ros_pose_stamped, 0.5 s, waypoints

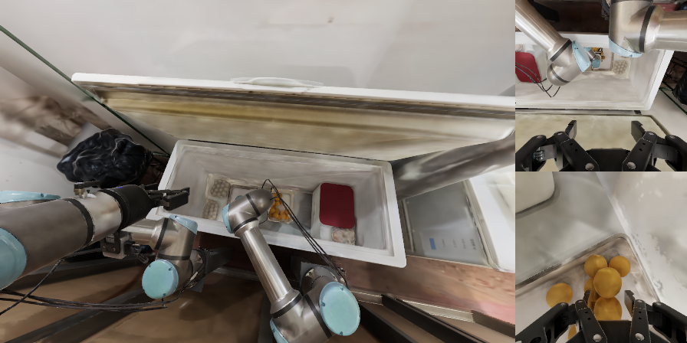R 329 175 68, -16 7 -99, -84 51 17, 58. L 263 201 1045, 49 -2 -87, 4 100 0, 87. Camera 172 -72 1448, 36 11 -92, 11 -99 -8
right_pose: {position: {x: 0.3294, y: 0.1749, z: 0.0681}, orientation: {x: 0.490, y: -0.867, z: -0.070, w: 0.050}}
right_gripper: {position: 0.0576}
left_pose: {position: {x: 0.2631, y: 0.2010, z: 1.0449}, orientation: {x: 0.017, y: 0.967, z: -0.006, w: 0.254}}
left_gripper: {position: 0.0874}

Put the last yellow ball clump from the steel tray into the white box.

right_pose: {position: {x: 0.3294, y: 0.1749, z: 0.0641}, orientation: {x: 0.490, y: -0.867, z: -0.069, w: 0.049}}
right_gripper: {position: 0.0039}
